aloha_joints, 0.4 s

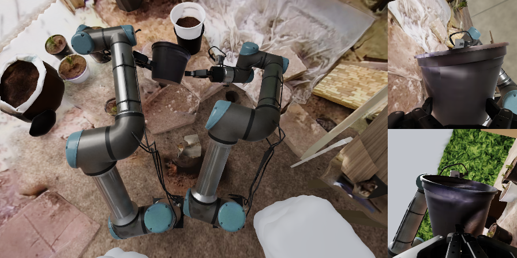R joints 72 -41 61 11 -28 38, 621 30 248, -10 97 24, 38 26 -89, 0. L joints 100 -51 49 -44 -145 -114, 631 173 289, -25 -88 -41, -38 -31 87, 88. Camera 80 -3 1160, 29 1 -96, -1 -100 -1
[1.747, -0.897, 0.855, -0.765, -2.534, -1.990, 1.00, 1.248, -0.721, 1.068, 0.191, -0.486, 0.670, 0.00]

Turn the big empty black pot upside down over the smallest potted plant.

[1.774, -0.915, 0.853, -0.724, -2.543, -2.050, 1.00, 1.270, -0.745, 1.144, 0.306, -0.457, 0.608, 0.00]
